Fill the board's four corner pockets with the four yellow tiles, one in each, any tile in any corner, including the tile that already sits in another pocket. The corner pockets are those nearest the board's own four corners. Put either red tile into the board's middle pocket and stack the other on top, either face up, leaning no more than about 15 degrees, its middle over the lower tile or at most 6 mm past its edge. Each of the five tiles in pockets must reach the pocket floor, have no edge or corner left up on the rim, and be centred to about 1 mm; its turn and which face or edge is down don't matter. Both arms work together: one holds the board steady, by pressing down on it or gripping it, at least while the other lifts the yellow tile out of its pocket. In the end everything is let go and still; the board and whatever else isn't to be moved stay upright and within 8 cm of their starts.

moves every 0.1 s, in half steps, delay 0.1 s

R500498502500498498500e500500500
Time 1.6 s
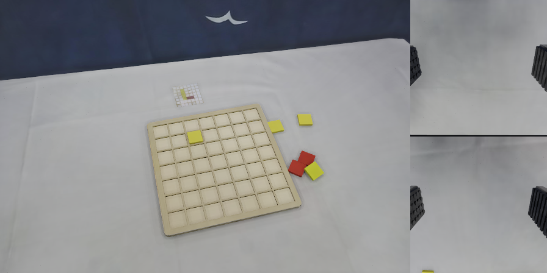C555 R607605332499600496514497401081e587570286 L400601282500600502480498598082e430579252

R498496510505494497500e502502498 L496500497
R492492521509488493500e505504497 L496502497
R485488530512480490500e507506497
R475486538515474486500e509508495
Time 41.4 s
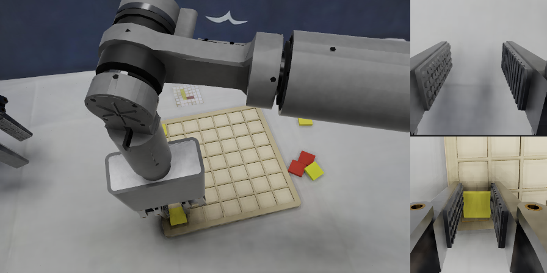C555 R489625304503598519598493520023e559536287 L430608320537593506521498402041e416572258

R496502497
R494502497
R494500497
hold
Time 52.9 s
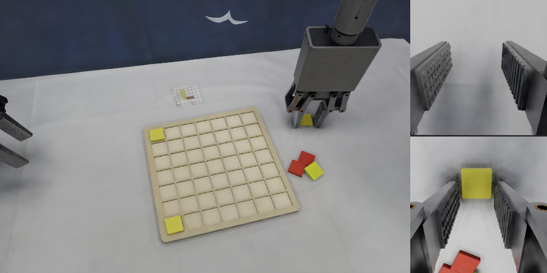C555 R547628350501600505600499501030e598562296 L430608320537593506521498402041e416572258

R500500500500500500482
R500500500500500500488
R500500500500500500490
R500500500500500500490
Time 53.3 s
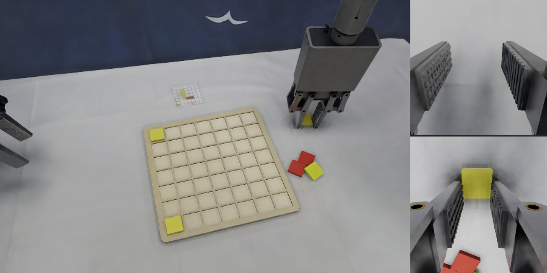C555 R547628350501600505600499501023e597562296 L430608320537593506521498402041e416572258

R500500500500500500490
R500488500
R500476500
R500482500
R500480502
R500474500
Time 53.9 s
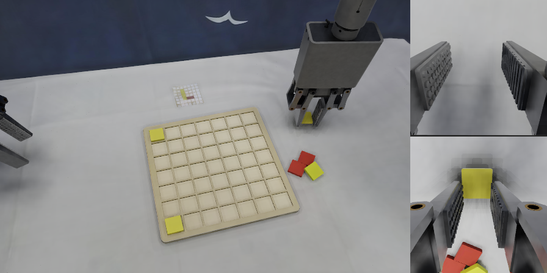C555 R546625349501600504600499502023e597561297 L430608320537593506521498402041e416572258

R500480502
R500492502
hold
hold
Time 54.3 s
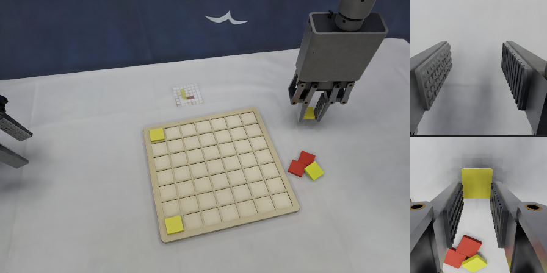C555 R546622349501600504600499502023e597560298 L430608320537593506521498402041e416572258

hold
R484500475496496499490e494500497
R452502413486484498490e481500493
R432502350479472492490e468500486
R435500321476466488490e458500483
R459496337478468486490e460498483
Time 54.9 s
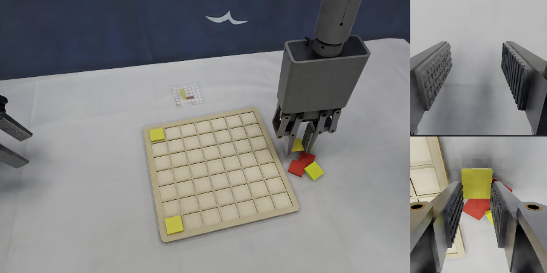C555 R537622326505600493599496516023e593559296 L430608320537593506521498402041e416572258

R482494393488478490490e475498490
R495498461497492495490e490500496
R499500496
hold
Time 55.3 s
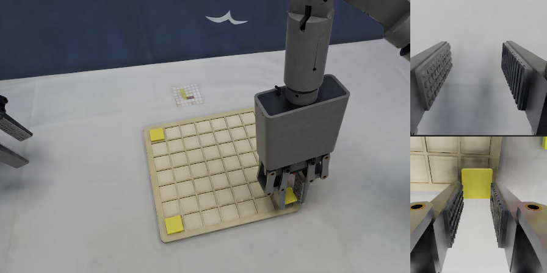C555 R532621307512598486595493530023e588559294 L430608320537593506521498402041e416572258

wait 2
R502506500e504502501
R504520499e510504502
R505522497e510504502
R504512499e506502501
hold
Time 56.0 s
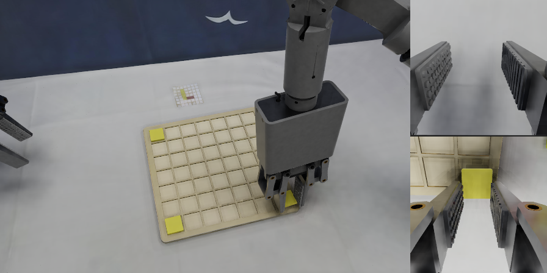C555 R533623307512598486595492530023e589559294 L430608320537593506521498402041e416572258

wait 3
R500502500
R500504500
R500504500
hold
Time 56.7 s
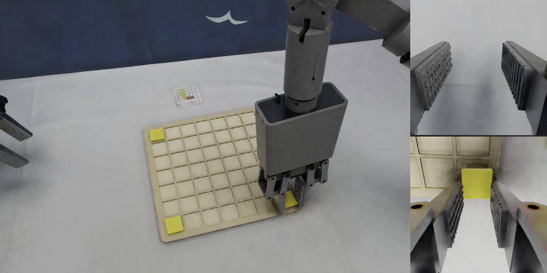C555 R533624307512598486595492529023e589560294 L430608320537593506521498402041e416572258

R500504500
R500504500
R500504500
R498504500
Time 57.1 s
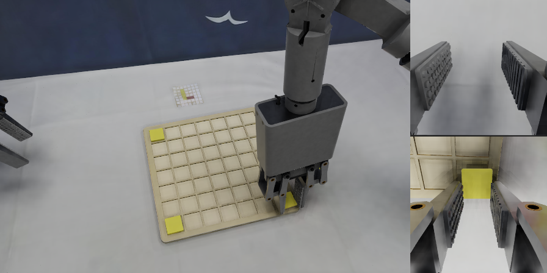C555 R533625307512598486595492529023e589560294 L430608320537593506521498402041e416572258

R498504500e505492509
R498504500e505490509
R500502502
R496502501
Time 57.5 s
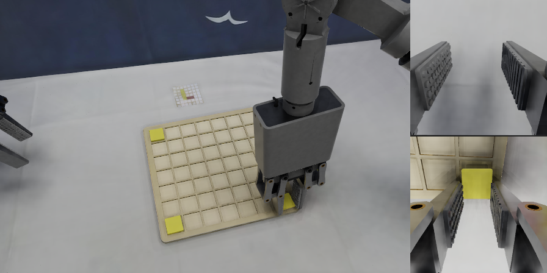C555 R532625307512598485595493530023e589559295 L430608320537593506521498402041e416572258

R496502501
hold
hold
hold
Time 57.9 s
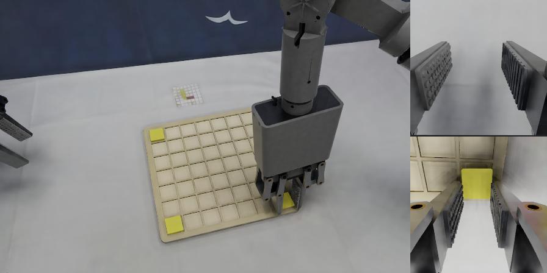C555 R532625307512598485595492529023e589558295 L430608320537593506521498402041e416572258

hold
R498500500
R496500501
R496502501
hold
R498502502499500504490
R499502504499500508490
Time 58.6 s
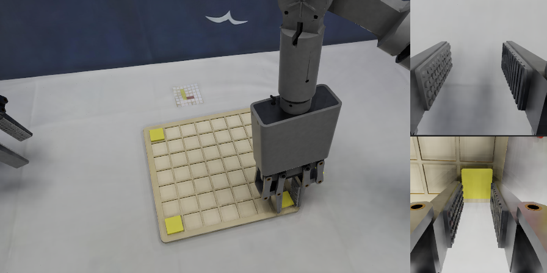C555 R532625308512598486595493529023e589558295 L430608320537593506521498402041e416572258

R499502504
R499502504499500504490
R499502504e511494508
R500502502e509492510
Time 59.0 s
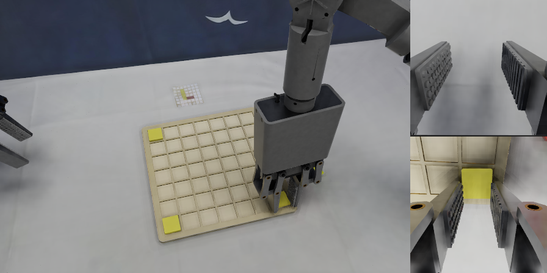C555 R531625308508599485596497529023e591559295 L430608320537593506521498402041e416572258

R501502504
hold
hold
hold
R500500500500500502520
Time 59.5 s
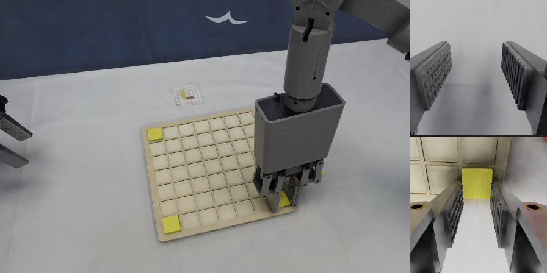C555 R531626308507598484596497529023e592558296 L430608320537593506521498402041e416572258

R500498500500500502520
R502492500500500500517
R500484500500500500506
R500482500
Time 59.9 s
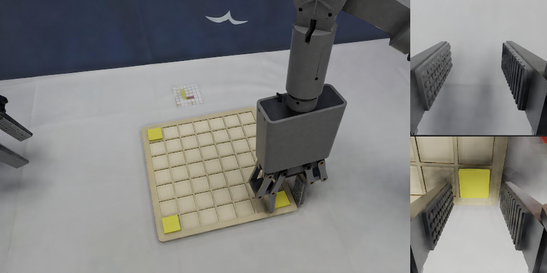C555 R531626308507598484596497529041e592558296 L430608320537593506521498402041e416572258

R498482500
R498490500
R498496500
hold
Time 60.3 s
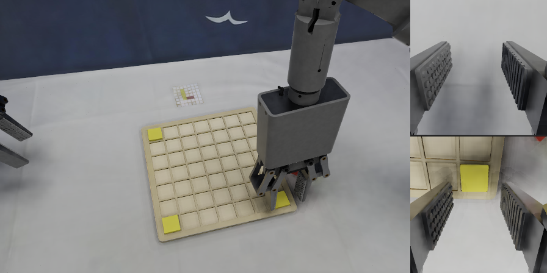C555 R531623308507599484596497529041e592557297 L430608320537593506521498402041e416572258

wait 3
R502500502500496502500e500504498
R501500506503488507500e506520487
R504500511508482512500e513540474
R511502518512478514500e519556463
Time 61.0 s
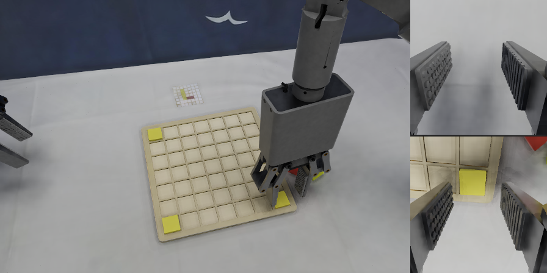C555 R532622310505599487594500535041e593560295 L430608320537593506521498402041e416572258

R526502527516478515500e524564453
R543500532518482513500e527566448
R557500534519488509500e526562446
R564500531515494505500e523552449
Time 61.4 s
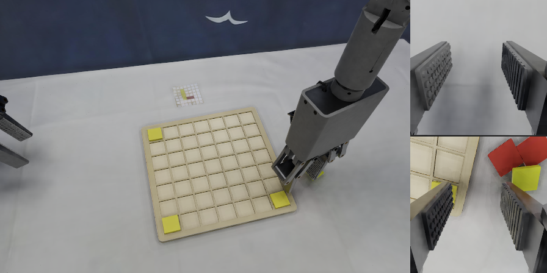C555 R539622317496600501587503549041e598572286 L430608320537593506521498402041e416572258

R559500524512498500500e517538460
R542502515508500499500e513524474
R515502505e506510489
R504502501
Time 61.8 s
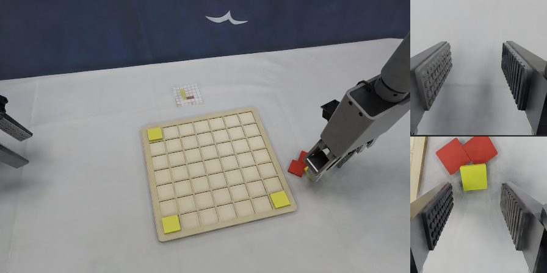C555 R549622322495600509586500550041e601580279 L430608320537593506521498402041e416572258

hold
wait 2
R500508498500494498500e500502498
R497522493499482496500e501504496
R497524493496482497500e501504496
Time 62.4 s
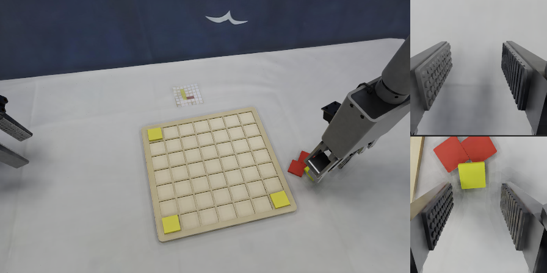C555 R549623321496600508584499554041e602580278 L430608320537593506521498402041e416572258

R500512498498492500500e500502498
hold
hold
hold
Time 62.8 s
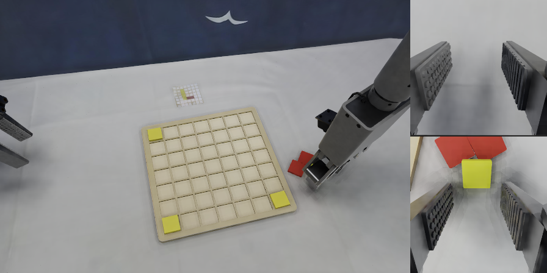C555 R549625321497600507581499559041e602581278 L430608320537593506521498402041e416572258

hold
R500508500500500498506
R498514500500500500506
R498512500500500500505
R502508500
R500504500500500500488e512496510
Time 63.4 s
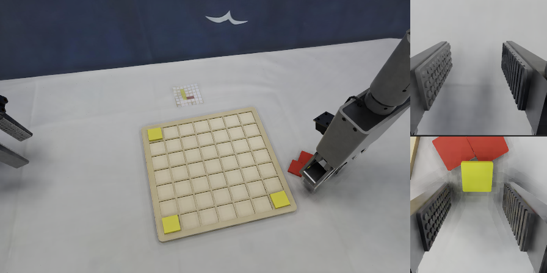C555 R548627321497600507581498559045e602581277 L430608320537593506521498402041e416572258

R500502500500500500488e512496510
R504500501500500500490
hold
hold
